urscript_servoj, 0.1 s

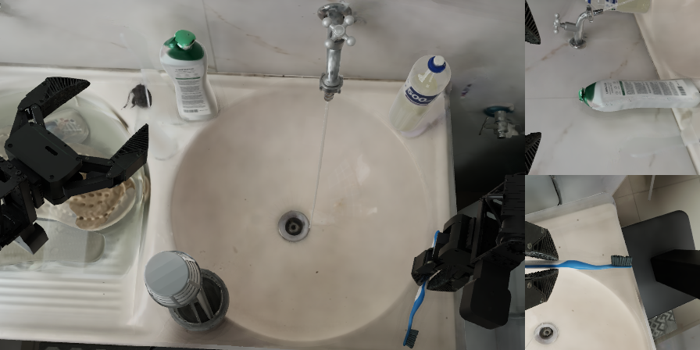R joints -83 -66 114 -100 14 -39 54, 271 -260 76, -28 21 -94, 33 94 11, 11. L joints 12 57 8 -138 -119 -37 -4, 474 174 302, 77 -52 -36, 56 83 0, 94. Camera 208 -8 997, 23 1 -97, 4 -100 0
servoj([-1.4440, -1.1513, 1.9982, -1.7402, 0.2502, -0.6805, 0.9390]) # right
rq_move(226) # right
servoj([0.2181, 0.9933, 0.1368, -2.4125, -2.0818, -0.6428, -0.0638]) # left
rq_move(1) # left

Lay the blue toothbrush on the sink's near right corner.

servoj([-1.4203, -1.1353, 2.0130, -1.6751, 0.3412, -0.7809, 0.8834]) # right
rq_move(255) # right
rq_move(0) # left
